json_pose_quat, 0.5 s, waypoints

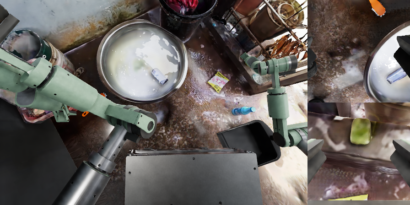R 687 -451 190, 46 -52 -72, -75 -67 0, 68. L 397 452 401, -2 -3 -100, 100 3 -2, 75. Camera 312 200 896, 17 -8 -98, 0 -100 8
{"right": {"position": [0.687, -0.451, 0.190], "rotation": [0.154, 0.847, -0.379, 0.340], "gripper": 0.068}, "left": {"position": [0.397, 0.452, 0.401], "rotation": [0.003, 0.697, 0.717, -0.015], "gripper": 0.075}}

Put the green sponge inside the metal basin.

{"right": {"position": [0.732, -0.508, 0.124], "rotation": [0.162, 0.834, -0.393, 0.352], "gripper": 0.062}}
